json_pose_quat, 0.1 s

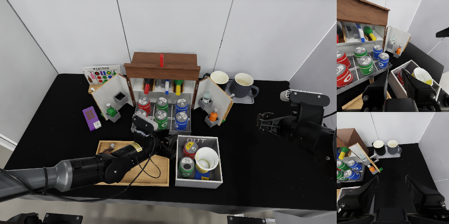R 282 -340 235, 72 -7 -69, -12 -99 -2, 70. L 274 -49 148, 62 -65 -44, -59 -75 28, 31. Camera 21 -49 638, 57 1 -82, 2 -100 0
{"right": {"position": [0.282, -0.340, 0.235], "rotation": [0.015, 0.916, -0.057, 0.396], "gripper": 0.070}, "left": {"position": [0.274, -0.049, 0.148], "rotation": [0.282, 0.821, -0.207, 0.450], "gripper": 0.031}}

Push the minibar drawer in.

{"left": {"position": [0.291, -0.018, 0.127], "rotation": [0.195, 0.824, -0.189, 0.496]}}
